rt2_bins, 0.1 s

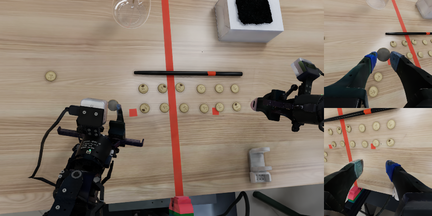R 277 -172 122, 27 30 -92, -7 -94 -33, 37. L 287 157 89, 80 -33 -50, -21 -94 27, 23. Camera 151 201 701, 20 -24 -95, -6 -97 23

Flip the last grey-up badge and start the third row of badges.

0 127 139 132 139 135 130 148 125 125 135 118 117 128 222
